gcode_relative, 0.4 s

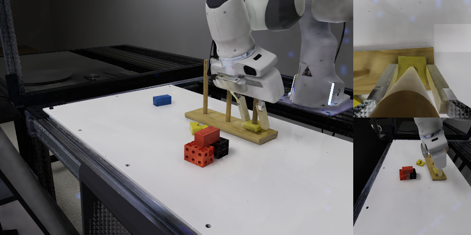R 399 71 46, -42 0 -91, 0 100 0, 49. Camera 1068 589 352, -58 -74 -34, -79 62 0

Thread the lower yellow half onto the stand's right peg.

G91 G1 X18.2 Y0.5 Z14.8 A0.1 B0.0 C-0.5 S72.3
